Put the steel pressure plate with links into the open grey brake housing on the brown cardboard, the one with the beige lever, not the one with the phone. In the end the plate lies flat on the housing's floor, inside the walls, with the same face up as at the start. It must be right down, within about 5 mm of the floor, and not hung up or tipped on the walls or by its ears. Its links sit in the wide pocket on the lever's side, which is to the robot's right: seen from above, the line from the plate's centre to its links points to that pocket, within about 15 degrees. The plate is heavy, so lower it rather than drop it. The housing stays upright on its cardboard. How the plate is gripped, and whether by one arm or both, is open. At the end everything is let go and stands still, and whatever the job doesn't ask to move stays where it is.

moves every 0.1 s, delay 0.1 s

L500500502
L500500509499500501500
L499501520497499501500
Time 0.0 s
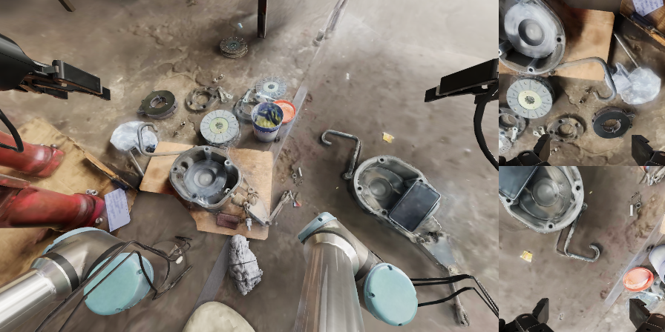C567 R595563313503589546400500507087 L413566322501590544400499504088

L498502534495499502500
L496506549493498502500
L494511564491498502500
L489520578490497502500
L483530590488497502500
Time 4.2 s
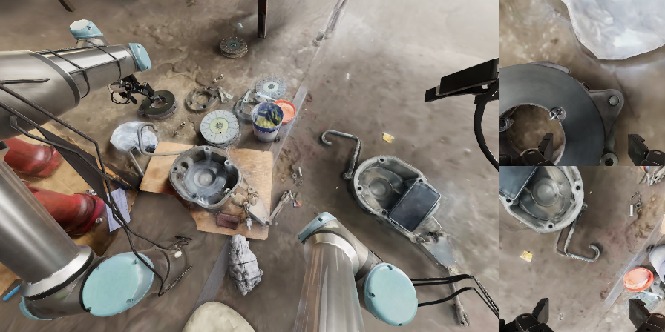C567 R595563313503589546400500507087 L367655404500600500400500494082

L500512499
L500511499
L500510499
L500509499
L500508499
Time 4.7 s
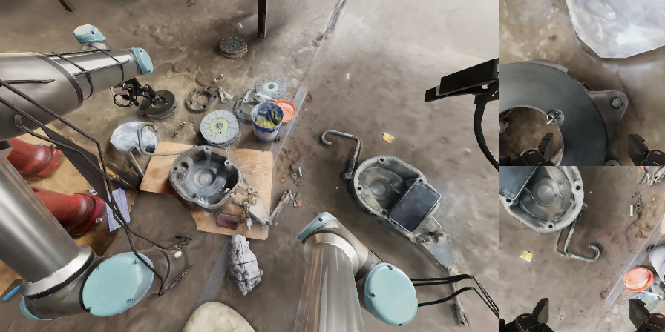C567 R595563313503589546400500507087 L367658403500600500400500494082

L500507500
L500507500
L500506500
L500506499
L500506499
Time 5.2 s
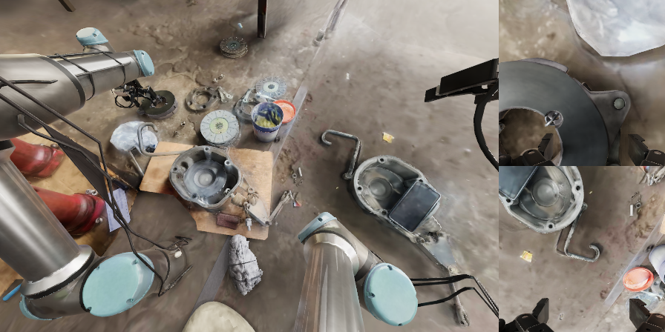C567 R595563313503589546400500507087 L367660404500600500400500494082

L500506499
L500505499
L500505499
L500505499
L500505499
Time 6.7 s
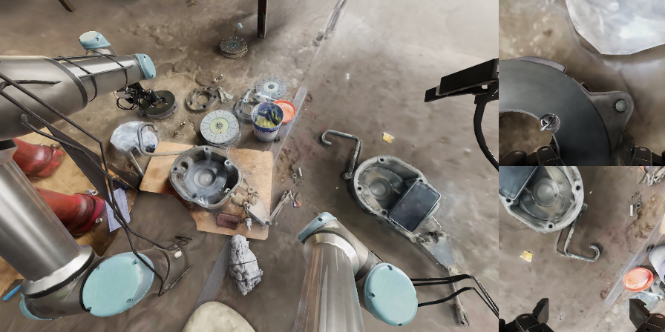C567 R595563313503589546400500507087 L366662404500600500400500494064

L501502499
L501502499
L501502499
L501502499
L501502499
L501502499
L501502499
L501501499
L501501499499500501490
L501499499
L501498499499500503490
L501496499499500504490
L501494499499500505490
L501491499499500507490
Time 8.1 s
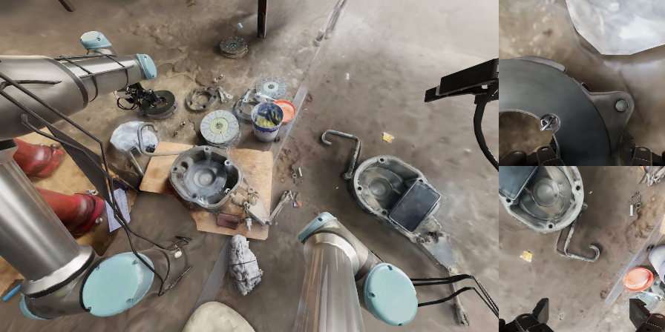C567 R595563313503589546400500507087 L366662403498600500400498494065

L501488500499500508490
L502483500499500511490
L503480501499500513490
L504477501499501515490
L505474501500501517490
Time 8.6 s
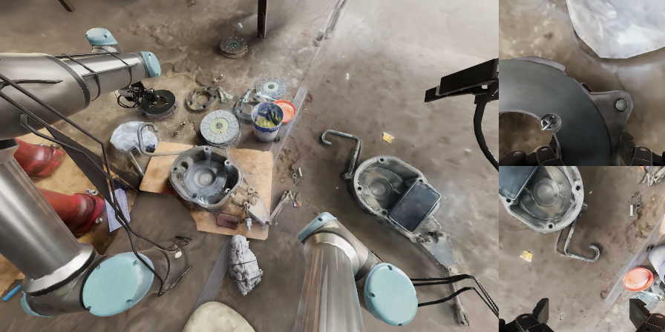C567 R595563313503589546400500507087 L366659403488599498401487494065

L506475501500501517490
L507475501500501517490
L508474501499500517490
L509474501499500518490
L509478501499500515490
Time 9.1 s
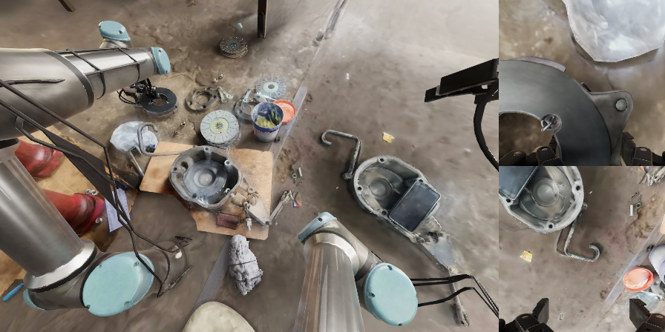C567 R595563313503589546400500507087 L368652403470595497405470494065

L510478502499500516490
L511478502499500516490
L512477502499501517490
L513477502500501516490
L514477502500501517490
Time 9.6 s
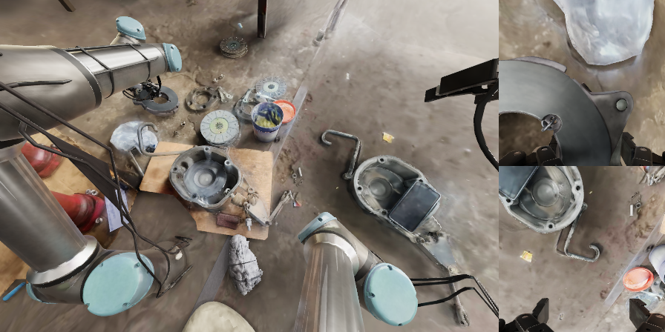C567 R595563313503589546400500507087 L370646403454589496411454495065

L515477502500501517490
L517477502499500518490
L516479502499500517490
L518479502499500517490
L518480502499501517490
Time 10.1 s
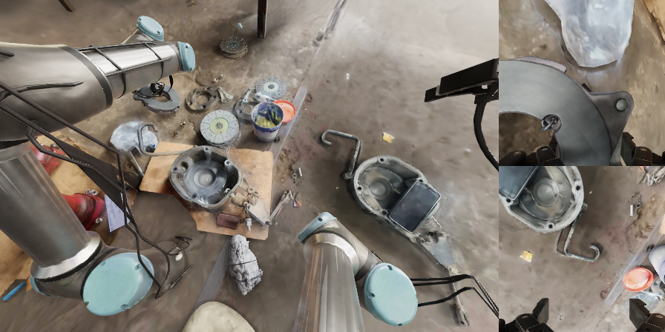C567 R595563313503589546400500507087 L373640403439579495421439495065

L519480503499501518490
L519482503499501517490
L520482503499501517490
L521483503499501517490
L521484503499500518490
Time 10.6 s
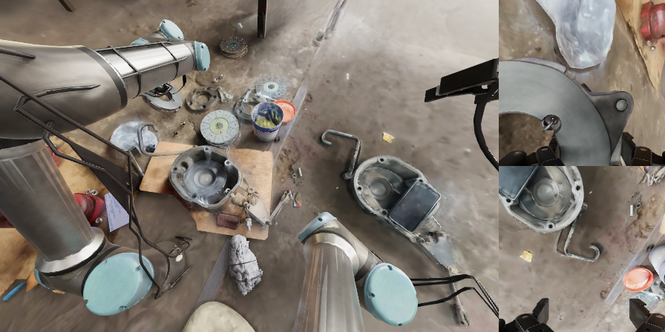C567 R595563313503589546400500507087 L378635404426567495433426496065

L521485503499500517490
L522486503499500517490
L523487503499501518490
L523487503499501518490
L523488502499501517490
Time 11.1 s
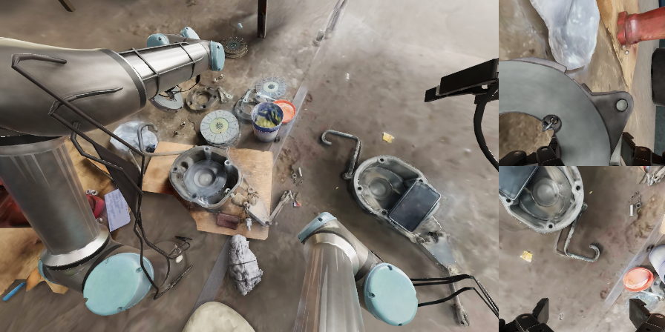C567 R595563313503589546400500507087 L383630404415552494448415497065

L522490502499501516490
L522492502499501515490
L521493502499501514490
L520494502500500513490
L518495502500500512490
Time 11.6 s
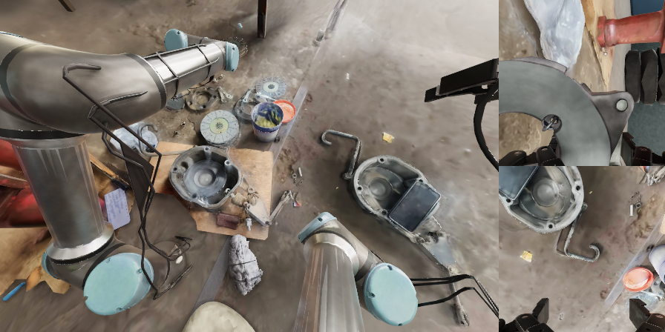C567 R595563313503589546400500507087 L389627405407537494463407498065

L516496502500500511490
L515496501500500510490
L514495501499500509490
L511495501499500507490
L508495501499500505490
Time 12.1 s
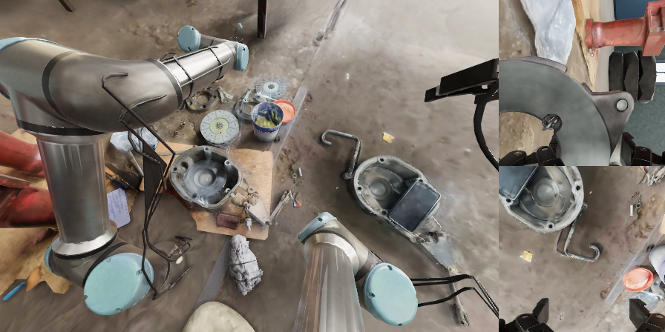C567 R595563313503589546400500507087 L393626405404527494473404498065

L506495501
L505495500
L504495500
L503494500
L503493501
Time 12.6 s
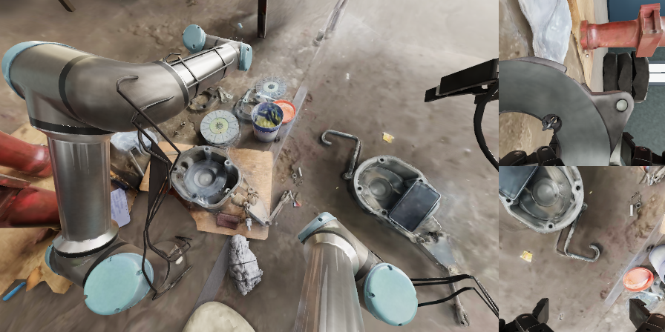C567 R595563313503589546400500507087 L394625405403525493475403499065

L502493502
L502492502501500501490
L500500500500500500490
hold
hold
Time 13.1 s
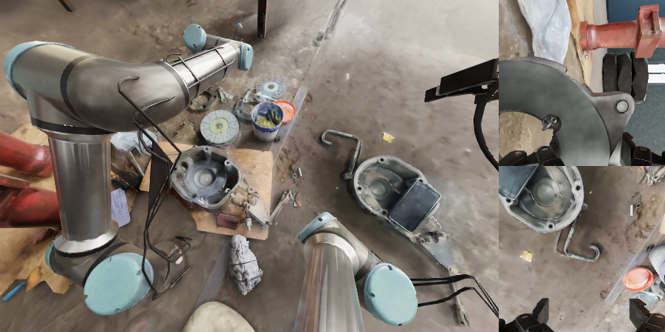C567 R595563313503589546400500507087 L395625405403525493475403499064

hold
hold
hold
hold
hold
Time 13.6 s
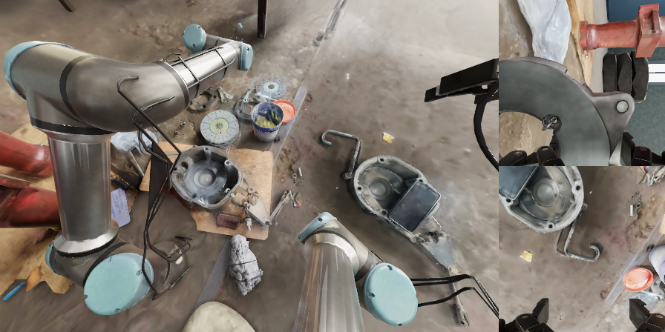C567 R595563313503589546400500507087 L395625405403525493475403499064

hold
L501498500
L501496500
L501494500
L501492500
L501491500
L501490500
L500500500
hold
L500505500
L500510500
L500510500
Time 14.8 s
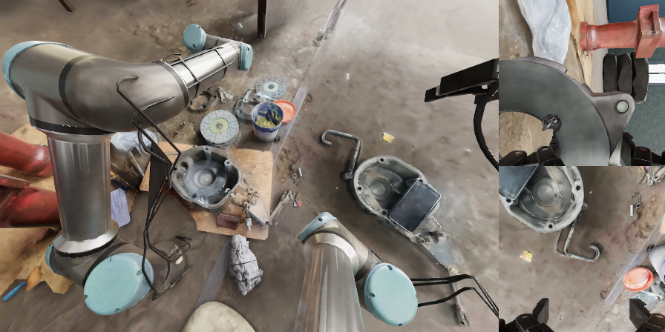C567 R595563313503589546400500507087 L394625404403525493475403499064

L500510499
L501509499
L501509499
L501509499
L501509499
L502507499
L502505499
L502503499
L502501499
L502500499
